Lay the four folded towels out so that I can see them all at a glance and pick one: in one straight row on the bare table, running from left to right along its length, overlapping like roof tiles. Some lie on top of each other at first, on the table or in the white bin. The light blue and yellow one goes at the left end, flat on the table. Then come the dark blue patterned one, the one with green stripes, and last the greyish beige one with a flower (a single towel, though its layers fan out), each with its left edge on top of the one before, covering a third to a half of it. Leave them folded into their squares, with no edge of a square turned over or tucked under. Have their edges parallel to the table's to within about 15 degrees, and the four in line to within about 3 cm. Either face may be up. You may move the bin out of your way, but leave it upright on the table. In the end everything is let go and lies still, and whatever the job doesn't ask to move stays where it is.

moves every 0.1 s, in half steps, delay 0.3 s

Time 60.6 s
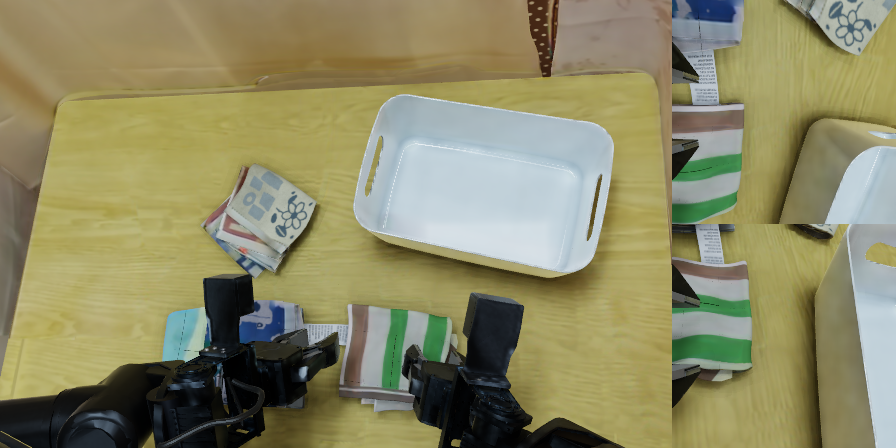C570 R491697261475587543593534485044e548627171 L456696268538584540593465485043e351633235

R511500501 L512502498
R513500500 L512502498
R513500500 L510502499
R508500499e496502493 L506502498
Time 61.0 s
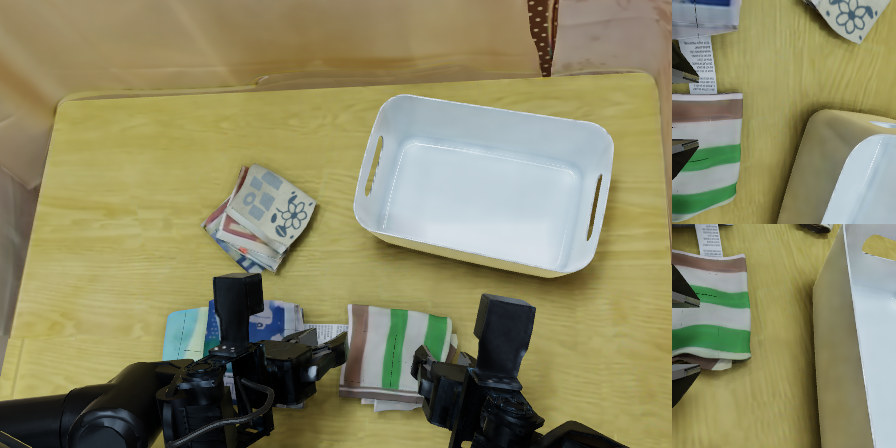C570 R493697261475587543593534484044e550625171 L458696268539583539592464484043e353635235

Re494504494
hold
hold
hold
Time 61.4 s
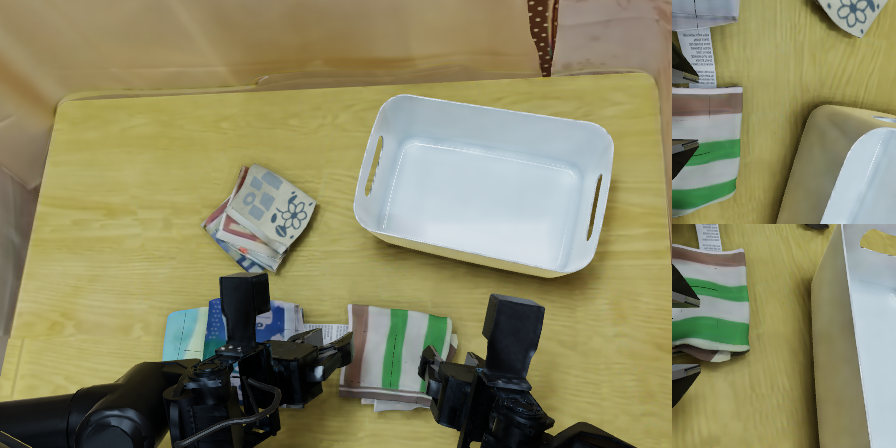C570 R495697261475587543593534484044e550625170 L460696268539583539592464485043e355636235

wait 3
R498522501502502499500 L502524499502502499500
R496540501 L503542497
R489544493 L501544496
R492534496 L501534497
R495520497 L502518499
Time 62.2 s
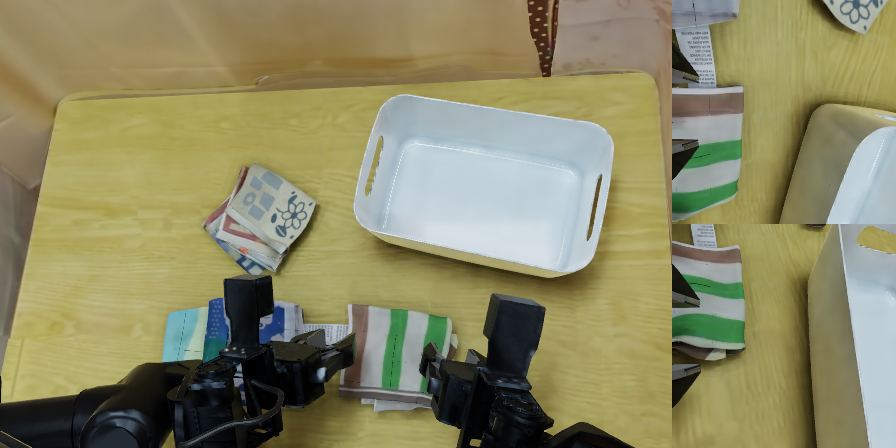C570 R496699262476586545593534484044e549626170 L460699267540583539592464483043e355636235

R497516499 L503514501
R498518501 L503516501
R498518501 L501518502
R498514501 L500514500
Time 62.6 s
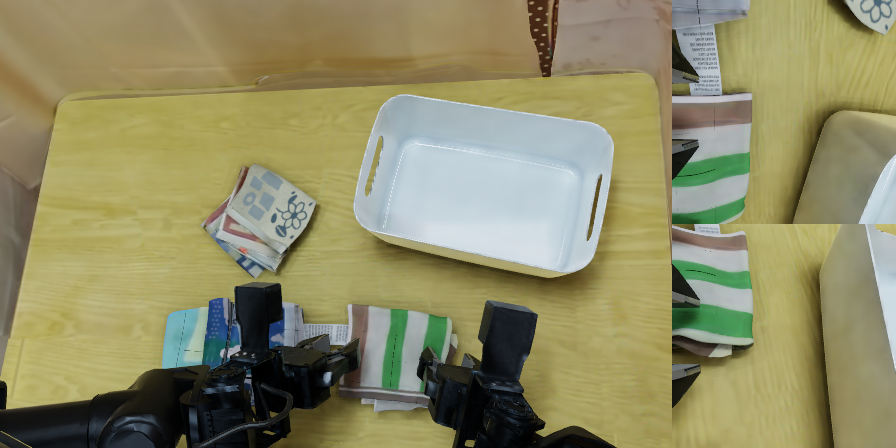C570 R494705261476586544592534484044e546628170 L461705267539583539592465483043e357637234

R498512501 L501510502
R500512500 L501510502
R500510500 L501510502
R501510502 L503510501
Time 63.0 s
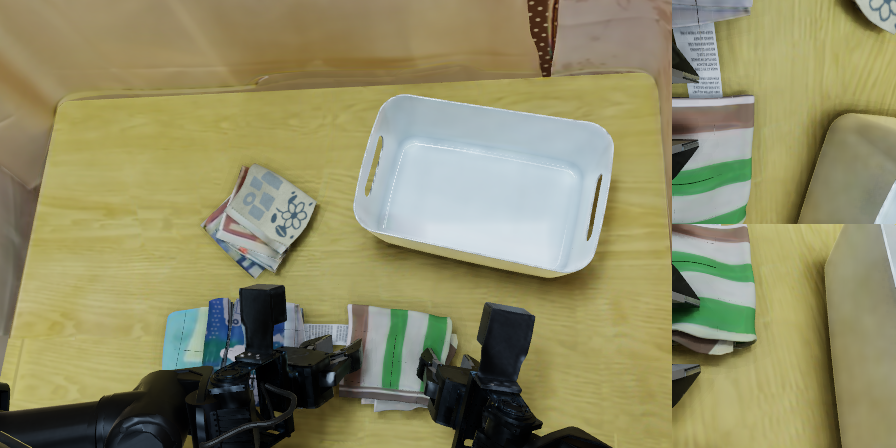C570 R494709261476586544592534483044e545629170 L461709267539583539592465483043e358638233

R499506503 L503506501
R499502503500500500460 L501502502499500498460
R499500503500500500460 L501500502499500498460
R502502499499500498469 L498500501500498500469
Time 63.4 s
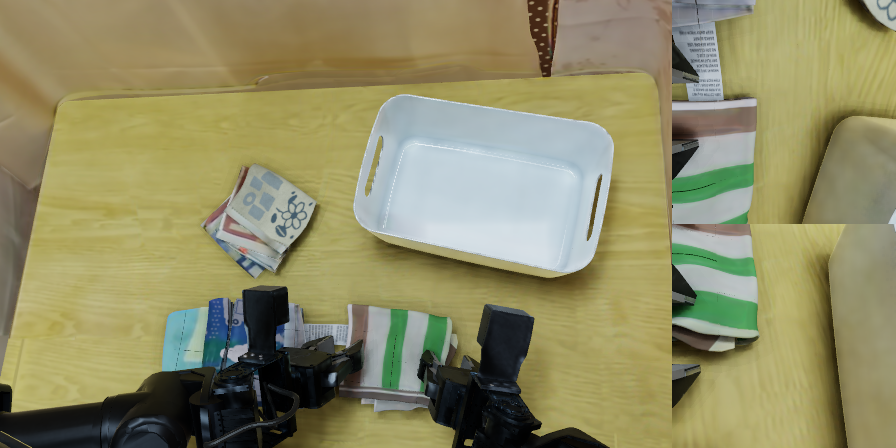C570 R494711261476586544592534483044e545629171 L461711267539583539592465483043e358638233

R499502498500500500488 L498502501500498500488
R499502496500500500491 L497502499500500500491
R499502496500500500491 L499500498500500500491
R499502496500500500491 L499500498500500500491
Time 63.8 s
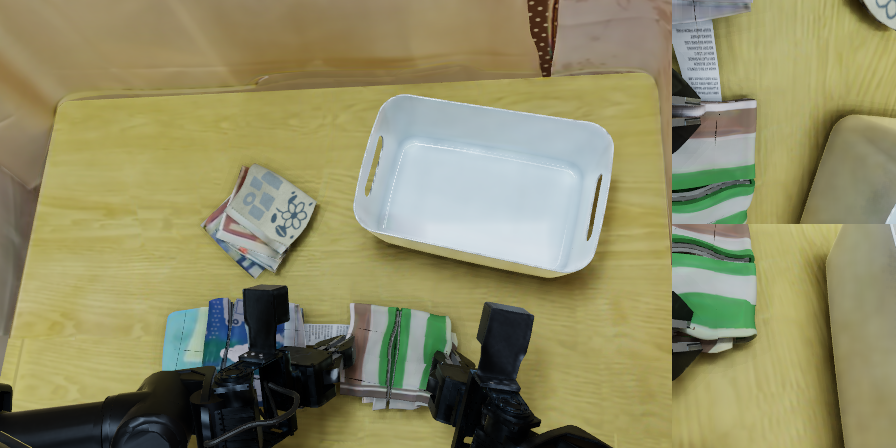C570 R494711262476586544592534483010e544630171 L461711267540583539592464483010e358638233

hold
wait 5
R494466500 L503466501
R488434502498498501491 L506432500
R473408509 L496408501499498498491
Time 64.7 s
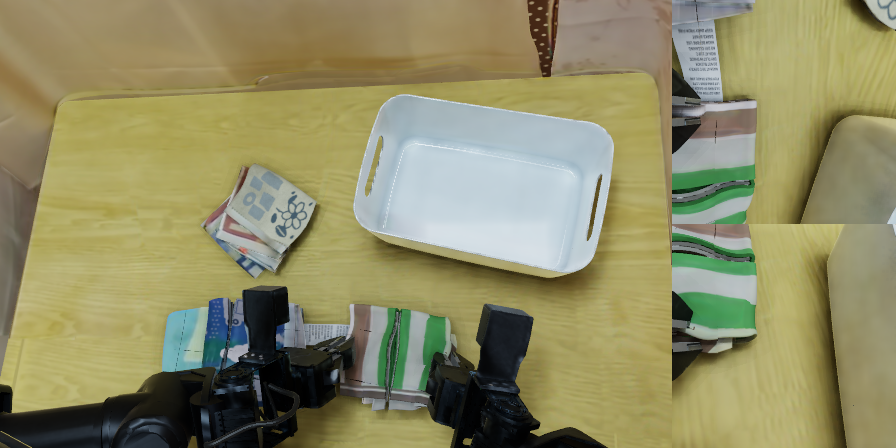C570 R494711261476586545592534483010e545629170 L461711267540583539592464483010e358638233

R466398513 L478400505
R448426515505496503492 L456430506500496500491
R437458518506492504492 L439462507500494500491e446460488
R435474515502492506492 L434482503499494503491e449458485
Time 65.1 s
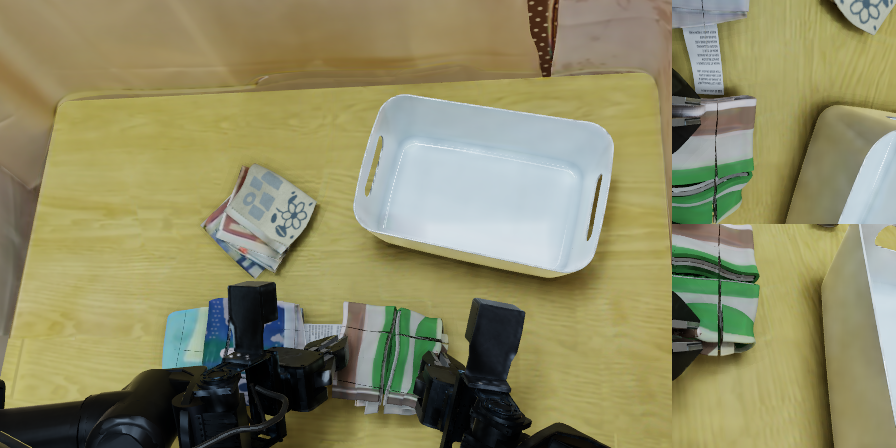C570 R490698260476587542593534483010e546629171 L460697266539583539592465484010e354636234

R433480515502492506492e459534522 L432488503499492503491
R430484516504492505492e452536522 L430492504501490502491
R425488516502494508492 L425494501501492504491
R451492510501496504492 L450496501
